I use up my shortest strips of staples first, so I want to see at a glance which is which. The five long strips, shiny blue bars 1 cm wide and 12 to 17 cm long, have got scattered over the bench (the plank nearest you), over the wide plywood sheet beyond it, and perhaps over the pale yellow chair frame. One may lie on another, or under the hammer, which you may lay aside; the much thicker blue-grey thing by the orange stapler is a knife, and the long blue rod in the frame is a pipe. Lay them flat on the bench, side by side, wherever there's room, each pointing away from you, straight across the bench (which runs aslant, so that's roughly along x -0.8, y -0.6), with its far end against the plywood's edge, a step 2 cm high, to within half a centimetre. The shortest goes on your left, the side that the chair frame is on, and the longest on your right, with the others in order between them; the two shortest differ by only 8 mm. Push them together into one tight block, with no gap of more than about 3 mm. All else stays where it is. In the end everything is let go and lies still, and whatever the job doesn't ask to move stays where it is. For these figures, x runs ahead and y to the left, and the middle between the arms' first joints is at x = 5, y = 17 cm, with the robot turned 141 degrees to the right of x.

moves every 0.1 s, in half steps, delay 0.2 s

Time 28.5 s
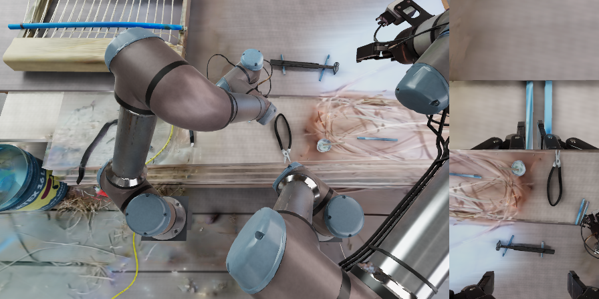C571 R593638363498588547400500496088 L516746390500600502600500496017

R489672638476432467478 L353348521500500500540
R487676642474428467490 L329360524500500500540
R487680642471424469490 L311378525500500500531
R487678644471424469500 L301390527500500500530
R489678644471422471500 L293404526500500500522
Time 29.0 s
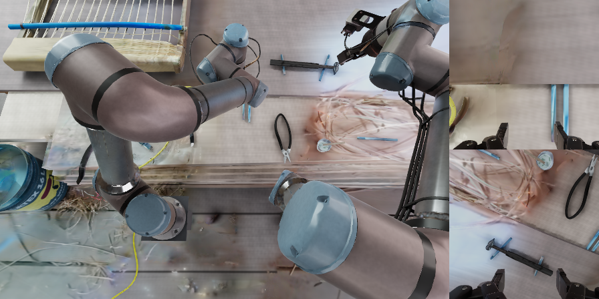C571 R593662383499593536407513465065 L500723393500600502600500496061

R489678644471422473500 L289412526500500500509
R489680644471420477500 L287418526
R489680646471420479500 L284422528
R489680644471420483500 L294424528
R489680644471420485500 L301428527
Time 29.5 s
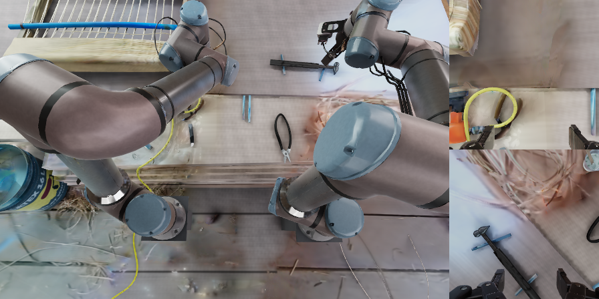C571 R591688404502598522432517429066 L469708397500600502600500496087

R489672638471422487500 L321436523
R492666632473426489500 L339442520
R492650618474434493500 L365452516
R493636606476442495500 L387458513
R494614590484458497500 L415468510
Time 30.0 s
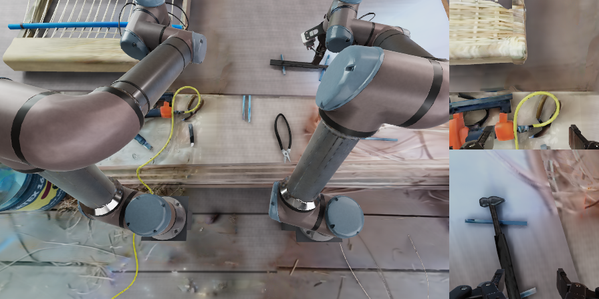C571 R590714426504600508467509406066 L441699402500600502600500496087

R494596576488474497500 L438476507
R495572556494486498500 L460484504
R496552542496492500500 L474490501
R497534526 L486494499
R497520516 L492498500
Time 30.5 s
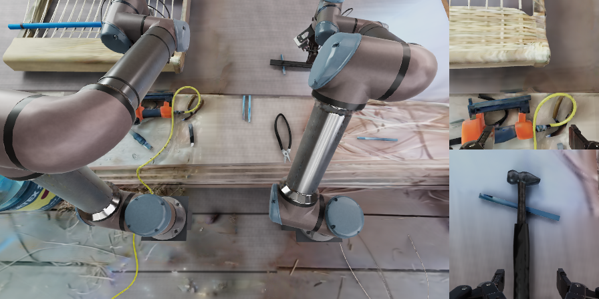C571 R589730439505600500487501401066 L429694403500600502600500496087

R498510508 L494498500
R498506504 L496498500
R498504502
hold
hold
